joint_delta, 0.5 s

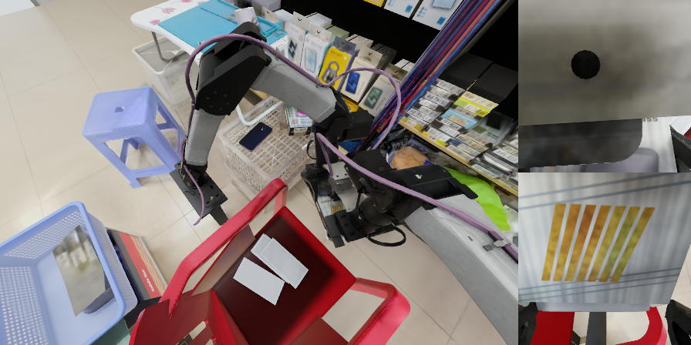R joints 62 134 123 -82 0 -3, 209 -11 556, -3 -5 -100, 90 -43 -1, 88. L joints -34 116 81 -50 47 83, 253 83 557, -36 -65 -68, -88 48 0, 80. Camera -20 62 1044, 30 36 -88, 76 -65 0

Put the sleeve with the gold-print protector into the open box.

R535357250614496476491 L499500500504500500496
